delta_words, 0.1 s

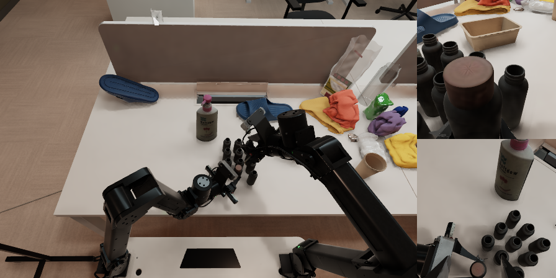R 126 573 381, -55 66 52, 69 0 72, 39. L 117 783 374, 78 23 58, 60 0 -80, 31. Camera 863, 1 82 57, 100 -2 0

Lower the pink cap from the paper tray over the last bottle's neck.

R left 1 up 4 tipaway 1 tipleft 1 open 1 L right 12 down 30 away 2 ccw 4 tipright 1 close 31
